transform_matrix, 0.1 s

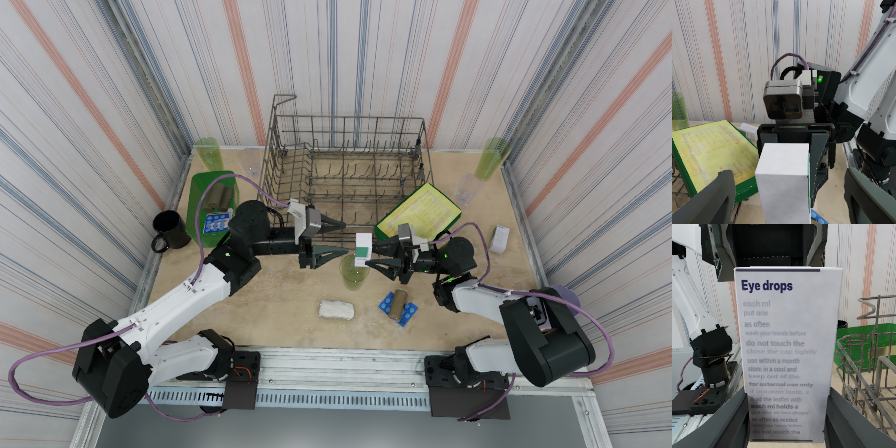R 202 -56 243, 2 100 9, 100 -1 -8, 36. L 199 8 324, 10 -99 -6, -99 -10 2, 57. Camera -165 10 952, 54 1 -84, 2 -100 0
right matrix: 0.078 0.997 0.018 0.202 -0.095 -0.011 0.995 -0.056 0.992 -0.080 0.093 0.243; gripper: 0.036
left matrix: 0.028 -0.995 0.100 0.199 -0.053 -0.101 -0.993 0.008 0.998 0.023 -0.055 0.324; gripper: 0.057

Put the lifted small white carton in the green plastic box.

right matrix: 0.020 1.000 -0.003 0.198 -0.110 0.006 0.994 -0.053 0.994 -0.020 0.110 0.255; gripper: 0.033
left matrix: 0.023 -0.994 0.103 0.200 -0.053 -0.104 -0.993 0.007 0.998 0.017 -0.055 0.322
